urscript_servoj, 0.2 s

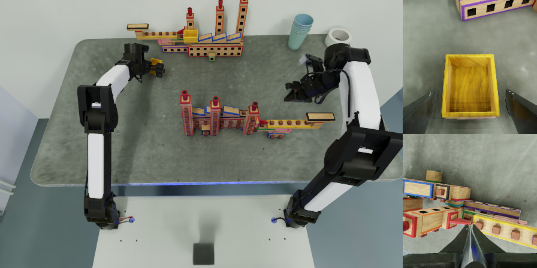R joints -11 95 92 -77 -31 -14, 343 -285 194, 22 46 -86, 14 -89 -44, 0. L joints -5 143 117 -18 8 9, 648 217 35, 68 -21 -70, -30 -95 0, 72. Camera -125 -9 823, 48 1 -88, -1 -100 -1
servoj([-0.1979, 1.6531, 1.6005, -1.3395, -0.5354, -0.2518]) # right
rq_move(255) # right
servoj([-0.0949, 2.4941, 2.0500, -0.3081, 0.1466, 0.1542]) # left
rq_move(46) # left

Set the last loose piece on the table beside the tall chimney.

servoj([-0.0975, 2.5048, 2.0602, -0.3177, 0.1372, 0.1462]) # left
rq_move(45) # left
